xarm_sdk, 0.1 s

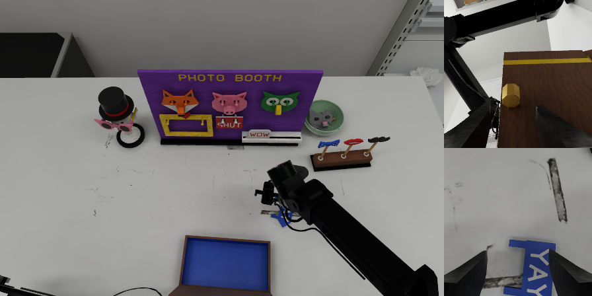R 327 -163 62, 43 -2 -90, -17 -98 -6, 56. L 24 46 152, 20 -98 7, 25 -2 -97, 38. Camera 5 0 908, 49 1 -87, 1 -100 -1
right.set_servo_cartesian([326.6, -162.7, 61.8, -176.2, -25.3, -11.4])
right.set_gripper_position(546)
left.set_servo_cartesian([23.6, 46.4, 152.1, -85.9, 13.8, -167.3])
left.set_gripper_position(365)

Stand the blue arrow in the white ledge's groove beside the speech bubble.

right.set_servo_cartesian([292.1, -176.5, 53.1, -179.4, -13.1, -15.5])
right.set_gripper_position(542)
left.set_servo_cartesian([23.6, 46.3, 152.2, -85.9, 13.7, -167.3])
left.set_gripper_position(371)
